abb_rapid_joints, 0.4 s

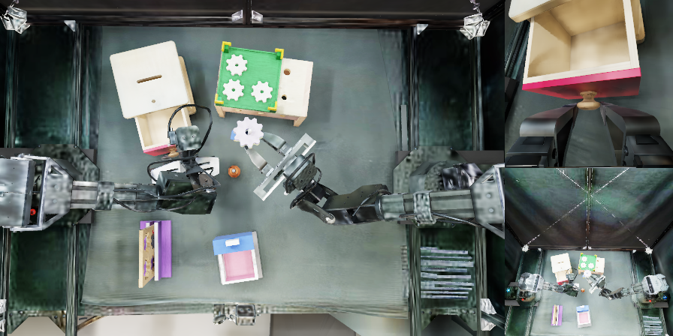R joints 8 7 39 -121 64 144, 98 -3 219, 66 75 0, -75 66 0, 17. L joints -4 21 19 26 83 -112, 70 176 53, 47 43 -77, 22 -90 -37, 26. Camera -2 2 884, 6 -2 -100, 0 -100 2
T_ROB_R: MoveAbsJ [7.8,6.7,39.2,-121.2,63.7,144.3], vmax, fine, tool0;
T_ROB_R: g_MoveTo 17.2;
T_ROB_L: MoveAbsJ [-3.7,20.6,18.9,26.1,82.6,-112.4], vmax, fine, tool0;
T_ROB_L: g_MoveTo 25.6;

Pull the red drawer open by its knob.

T_ROB_R: g_MoveTo 0.0;
T_ROB_L: MoveAbsJ [-5.9,21.5,17.3,25.0,84.6,-113.8], vmax, fine, tool0;
T_ROB_L: g_MoveTo 0.2;
